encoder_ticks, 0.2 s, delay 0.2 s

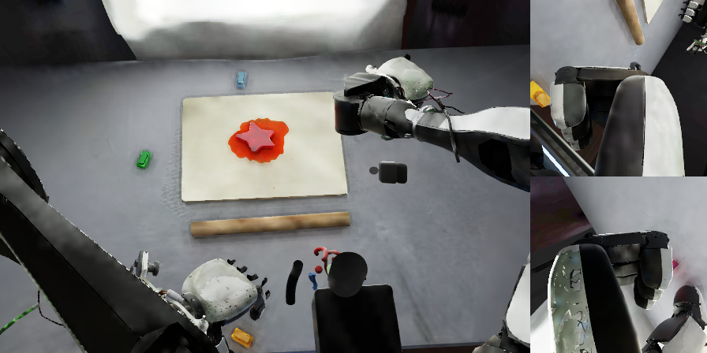R joints -28 -98 95 112 81 -120, 544 -171 15, 58 31 -75, -48 88 -1, 50, tips 42 110 71, 44 34 77, 27 74 5, 42 71 -8, 54 69 -23. L joints 93 -56 20 -6 -68 90, 111 115 53, -23 -21 -95, 82 -56 -7, 60, tips 0 -112 82, -1 -27 83, 20 -69 19, 39 -66 14, 58 -65 9. Camera -102 93 1013, 45 -3 -89, -7 -100 0
1727,935,3124,3325,2968,680,50,42,110,71,44,34,77,27,74,5,42,71,-8,54,69,-23,3111,1415,2278,1978,1269,3067,60,0,-112,82,-1,-27,83,20,-69,19,39,-66,14,58,-65,9

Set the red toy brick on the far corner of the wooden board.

1727,934,3123,3327,2962,682,0,44,90,66,44,49,72,27,74,5,42,71,-8,54,69,-23,3111,1415,2278,1978,1269,3067,65,1,-112,82,-1,-28,83,20,-69,19,39,-66,14,58,-65,9
